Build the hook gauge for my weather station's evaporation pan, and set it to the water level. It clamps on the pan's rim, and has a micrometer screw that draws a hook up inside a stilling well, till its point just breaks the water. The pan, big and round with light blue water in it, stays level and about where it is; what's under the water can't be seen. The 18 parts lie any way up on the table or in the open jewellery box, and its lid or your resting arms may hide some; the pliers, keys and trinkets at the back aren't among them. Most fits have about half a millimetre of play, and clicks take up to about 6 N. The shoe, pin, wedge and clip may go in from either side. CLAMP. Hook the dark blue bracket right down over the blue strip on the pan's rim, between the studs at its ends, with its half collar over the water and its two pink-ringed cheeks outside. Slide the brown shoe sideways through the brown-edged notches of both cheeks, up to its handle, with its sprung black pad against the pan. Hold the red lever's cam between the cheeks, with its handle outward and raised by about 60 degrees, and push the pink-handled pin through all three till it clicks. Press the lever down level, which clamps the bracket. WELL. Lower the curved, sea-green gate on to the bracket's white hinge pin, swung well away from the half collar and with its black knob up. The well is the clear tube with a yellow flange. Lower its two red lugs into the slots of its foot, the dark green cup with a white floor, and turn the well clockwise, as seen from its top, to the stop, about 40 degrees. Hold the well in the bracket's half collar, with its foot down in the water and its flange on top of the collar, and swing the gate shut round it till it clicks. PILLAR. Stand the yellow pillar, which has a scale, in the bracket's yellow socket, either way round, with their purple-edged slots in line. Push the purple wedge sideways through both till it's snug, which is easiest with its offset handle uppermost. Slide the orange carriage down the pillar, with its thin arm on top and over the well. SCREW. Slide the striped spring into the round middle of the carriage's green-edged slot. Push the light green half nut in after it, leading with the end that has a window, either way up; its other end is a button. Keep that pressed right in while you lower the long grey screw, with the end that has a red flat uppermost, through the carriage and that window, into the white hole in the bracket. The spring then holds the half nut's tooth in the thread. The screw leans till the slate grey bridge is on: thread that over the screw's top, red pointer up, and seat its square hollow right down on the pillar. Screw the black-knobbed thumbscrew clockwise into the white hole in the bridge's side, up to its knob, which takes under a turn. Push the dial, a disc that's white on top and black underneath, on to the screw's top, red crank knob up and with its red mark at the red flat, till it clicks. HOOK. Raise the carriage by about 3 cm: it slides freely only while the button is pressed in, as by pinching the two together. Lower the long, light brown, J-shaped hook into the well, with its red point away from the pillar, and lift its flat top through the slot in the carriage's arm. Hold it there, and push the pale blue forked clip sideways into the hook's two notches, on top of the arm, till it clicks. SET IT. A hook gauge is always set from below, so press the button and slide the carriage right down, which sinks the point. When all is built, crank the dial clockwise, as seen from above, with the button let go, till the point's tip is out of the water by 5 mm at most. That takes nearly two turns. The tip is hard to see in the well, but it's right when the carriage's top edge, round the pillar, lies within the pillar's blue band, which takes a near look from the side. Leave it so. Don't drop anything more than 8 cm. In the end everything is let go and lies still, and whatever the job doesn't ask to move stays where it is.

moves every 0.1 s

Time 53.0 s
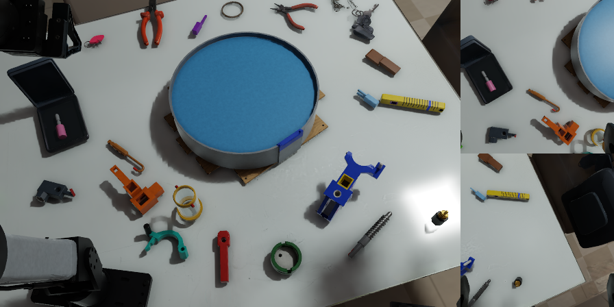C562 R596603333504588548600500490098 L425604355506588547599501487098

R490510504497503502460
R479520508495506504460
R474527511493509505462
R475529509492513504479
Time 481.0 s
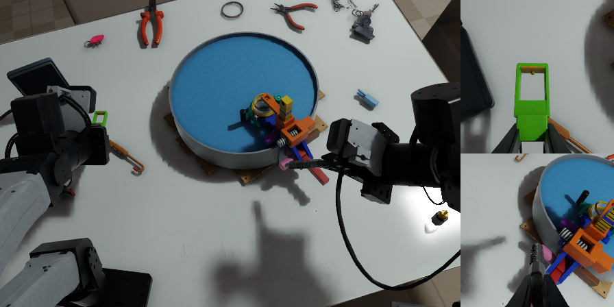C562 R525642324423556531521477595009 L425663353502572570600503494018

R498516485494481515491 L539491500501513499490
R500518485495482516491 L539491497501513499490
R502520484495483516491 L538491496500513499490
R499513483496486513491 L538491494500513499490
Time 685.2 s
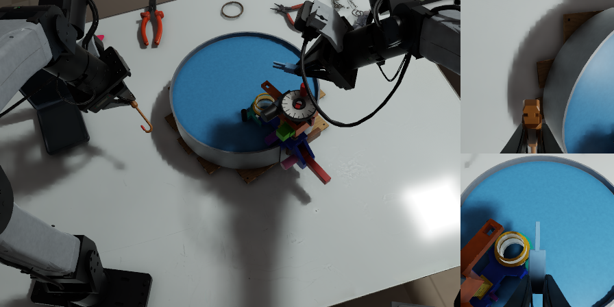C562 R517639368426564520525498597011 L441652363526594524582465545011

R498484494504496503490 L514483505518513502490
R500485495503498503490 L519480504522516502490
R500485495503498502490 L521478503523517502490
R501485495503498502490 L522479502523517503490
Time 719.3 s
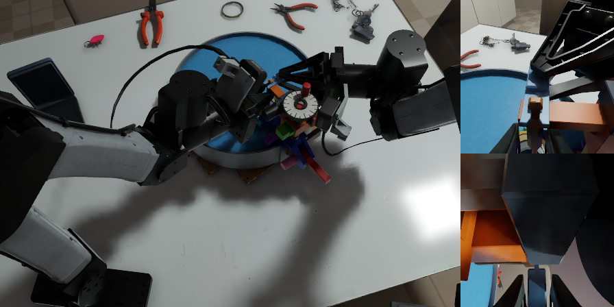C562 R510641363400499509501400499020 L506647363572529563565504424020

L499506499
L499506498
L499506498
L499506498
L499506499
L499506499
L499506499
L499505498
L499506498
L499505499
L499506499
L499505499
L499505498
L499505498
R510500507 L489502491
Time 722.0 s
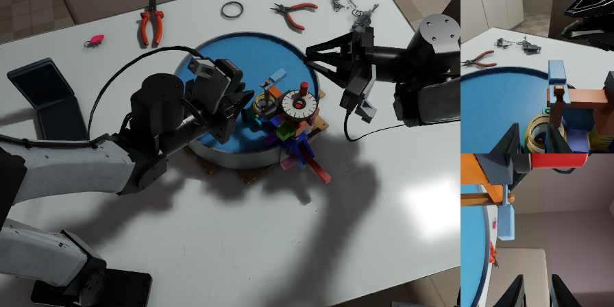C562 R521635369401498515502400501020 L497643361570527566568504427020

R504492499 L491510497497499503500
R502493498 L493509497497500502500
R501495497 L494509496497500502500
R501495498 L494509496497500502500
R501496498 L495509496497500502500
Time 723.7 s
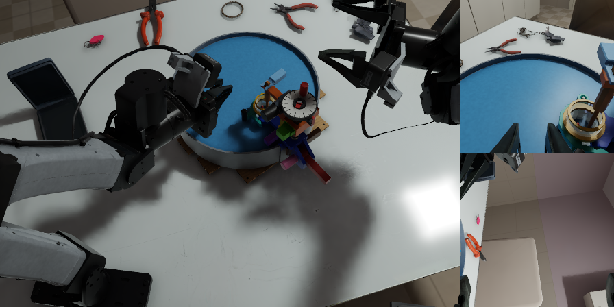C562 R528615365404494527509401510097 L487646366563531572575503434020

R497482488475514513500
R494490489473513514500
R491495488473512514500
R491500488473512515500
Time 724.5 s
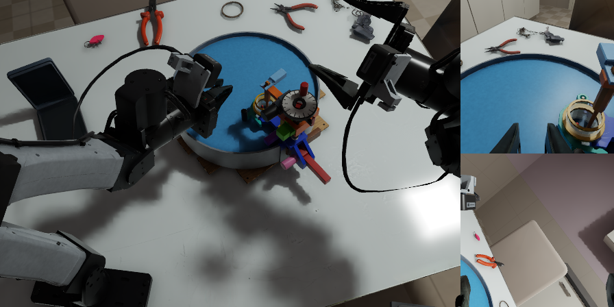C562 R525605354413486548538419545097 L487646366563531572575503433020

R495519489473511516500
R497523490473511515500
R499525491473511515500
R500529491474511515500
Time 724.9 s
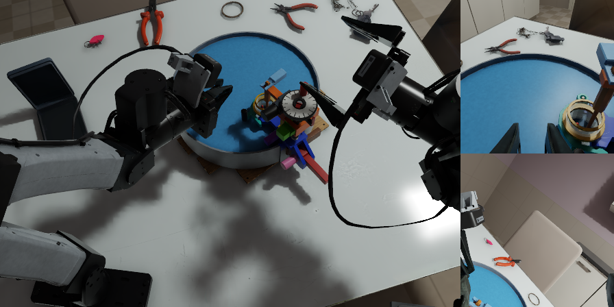C562 R523608347421487559554440559097 L487646366563531572575503433020

R501532490474511515500
R501537490473511514500
R502539491473511514500
R503543491474512513500
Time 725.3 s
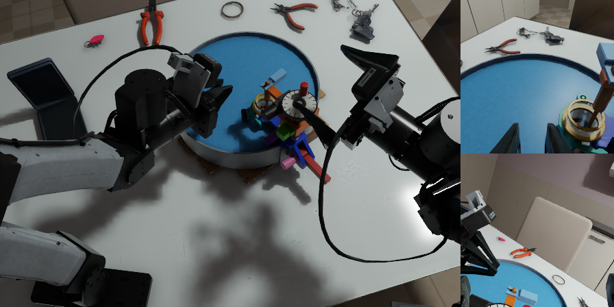C562 R522614343426490567565461565097 L487646366563531572575503433020

R504548492473512512500
R505553493473513510500
R505553494475512507500
R505546496480511505500
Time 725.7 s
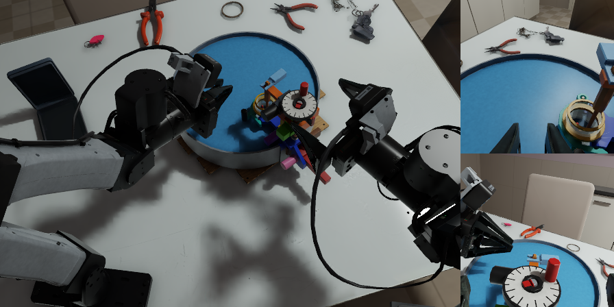C562 R522627340434500575575486565097 L487646366563531572575503433020

R503543499483508501500
R501543501485506498500
R500542500487505497500
R499541498488503496500
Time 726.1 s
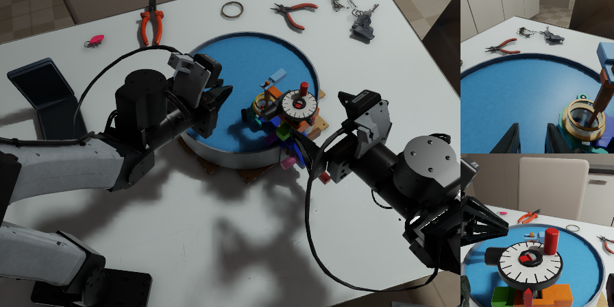C562 R523633340438507578578495562097 L487646366563531572575503433020

R499537498490503496500
R499532497492502496500
R498530496493501496500
R499529496493501495500
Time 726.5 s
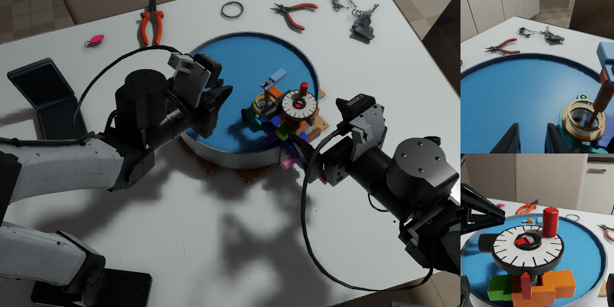C562 R523638341440512579580497561097 L487646366563531572575503433020

R499530496493501495500
R499529496493501495500
R499527495493501496500
R499522495495500496500
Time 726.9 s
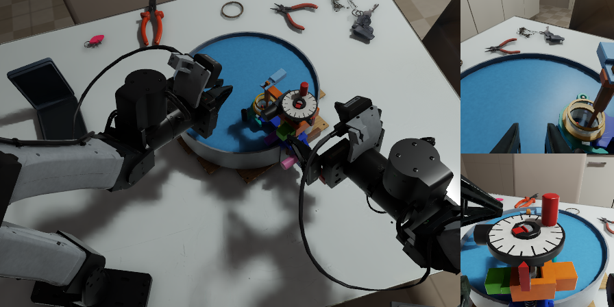C562 R523640341441514579580498560097 L487646366563531572575503433020

R499521495495500496500
R499521494495500496500
R499521494495500496500
R499521495495500496500
R500518496496500496500
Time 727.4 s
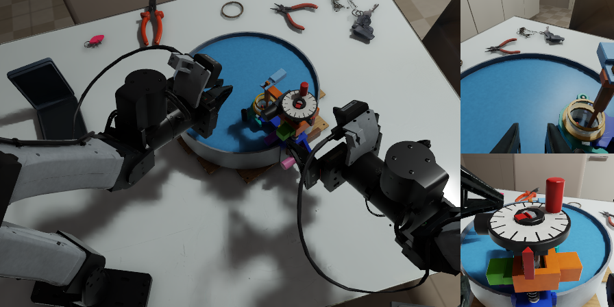C562 R522644341441518579580499560097 L487646366563531572575503433020

R500511497498500498500
R500505498
R500502499
hold
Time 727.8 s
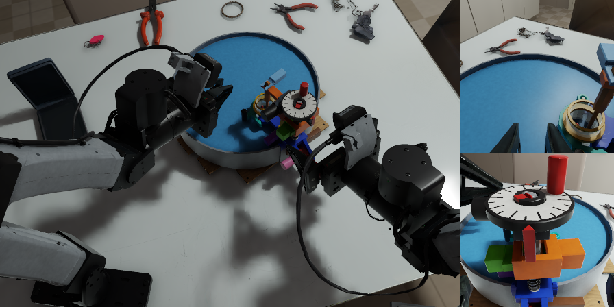C562 R522646340442520579580499560097 L487646366563531572575503433020

hold
hold
hold
hold
R496501505
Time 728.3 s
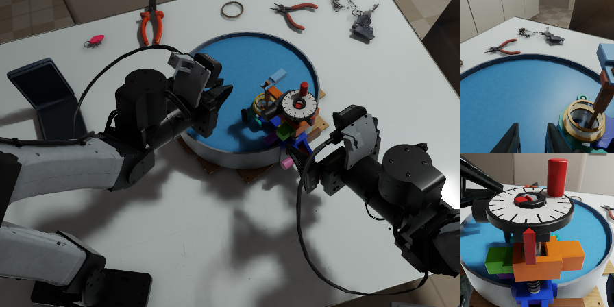C562 R522646340441520579580499560097 L487646366563531572575503433020

R492502509
R490502512
R488494515
R489489515503499502500
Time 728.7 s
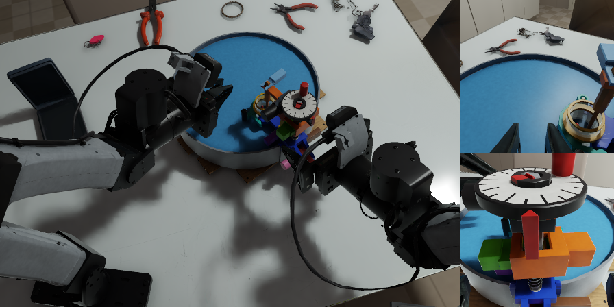C562 R521650342442523578580499560097 L487646366563531572575503433020

R491489512503499502500
R492490511503499502500
R491490511503499502500
R490490512502499502500
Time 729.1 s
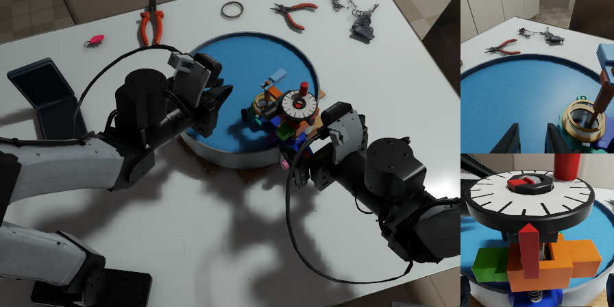C562 R519650344441522578580499560097 L487646366563531572575503433020

R490490512502499502500
R491490510502499502500
R493491508
R494490506502499502500
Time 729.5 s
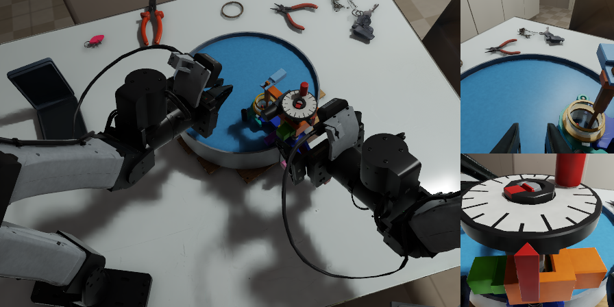C562 R518650345441522578580499560097 L487646366563531572575503433020

R494490506502499502500
R495490506502499502500
R495490506502499502500
R496493504
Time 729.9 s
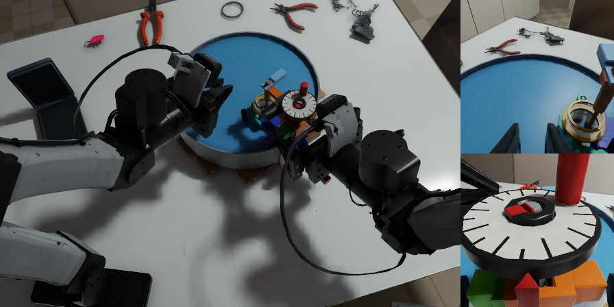C562 R517648347441520578580499560097 L487646366563531572575503433020

R498496502
hold
hold
R500500500500500500495
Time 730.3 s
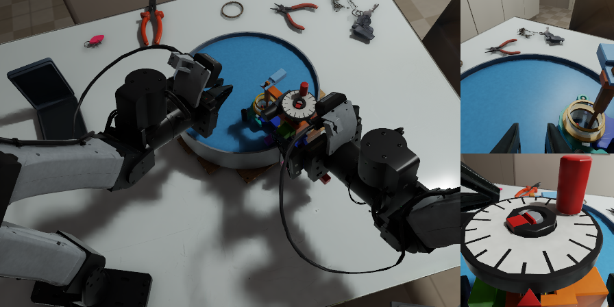C562 R517647347441520578580499561096 L487646366563531572575503433020

R500500500500500500495
R500500500500500500492
R500500500500500500492
R500500500500500500492
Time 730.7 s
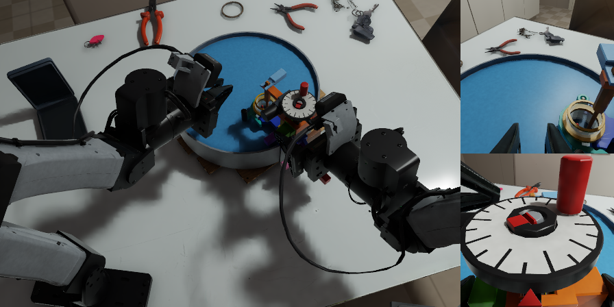C562 R517647347441520578580499561087 L487646366563531572575503433020

R500500500500500500492
R500500500500500500492
R499500500500499500492
R499500499500499500492
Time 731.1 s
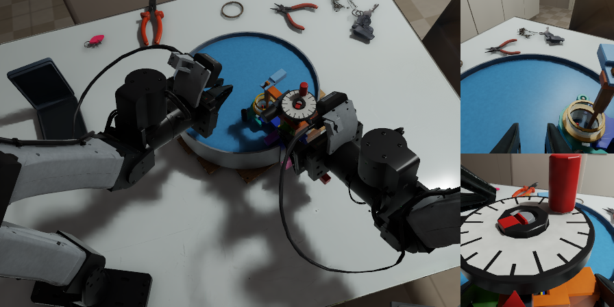C562 R517647347442520579581498559077 L487646366563531572575503433020

R497500498500498500492
R497500498500498500495
R498500499500498500495
R498500499500498500506
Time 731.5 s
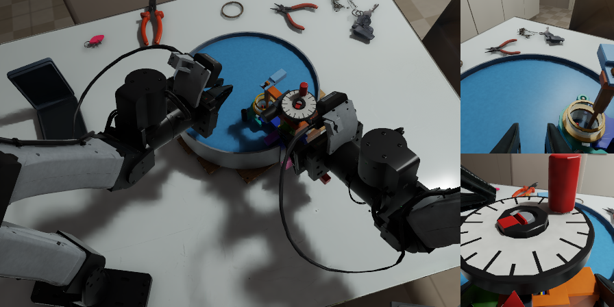C562 R517647347442520579581498559077 L487646366563531572575503433020

R498500498
R498500498
R498500499
R498500499
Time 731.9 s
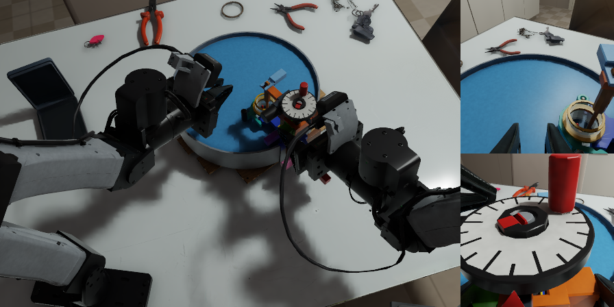C562 R517647347442520579580499560077 L487646366563531572575503433020

R498500499
R498500499
R498500499
R498500499
R498500499
R498500499
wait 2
R500502500499500499500
R501505500497500498500
R501509500497500498500
R501512500
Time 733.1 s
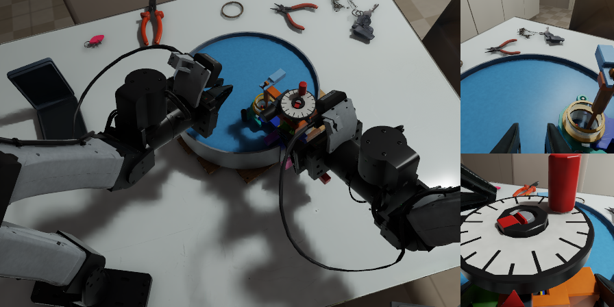C562 R517647348442521578580498560077 L487646366563531572575503433020

R501517500
R501521499498500498500
R502521498497500498500
R503524498495501497500
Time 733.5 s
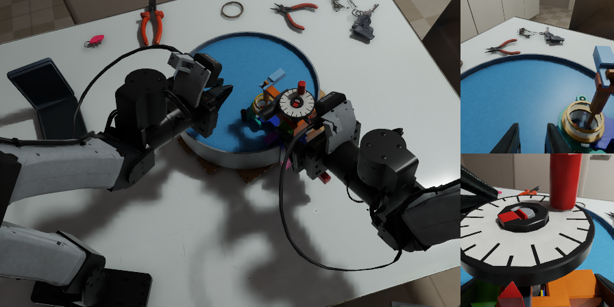C562 R516648348441517579580498560077 L487646366563531572575503433020

R503526498494501497500
R504526498494501496500
R504526498495501497500
R504519498497501498500
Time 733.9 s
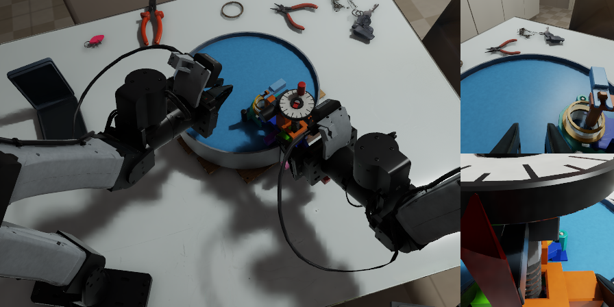C562 R516655348441523577579498561076 L487646366563531572575503433020

R504511499
R504507498
R504506498
R504506498
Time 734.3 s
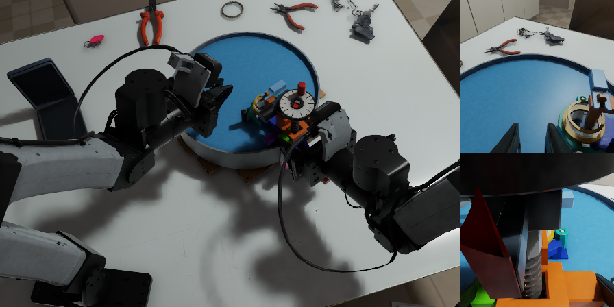C562 R516656348441522577579498561076 L487646366563531572575503433020

R504506499
R504506498
R504506498
R504506498
R504506499
R504506498
R504506498
R504506499
R504506498
R504506498
R504506498
R504505499498502499500
R504503499497502498500
R504501499497502498500
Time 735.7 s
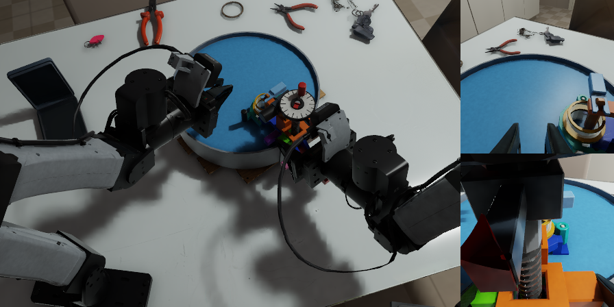C562 R516657348441524577579498561076 L487646366563531572575503433020

R503499499
R503500499
R503500499
R503500499
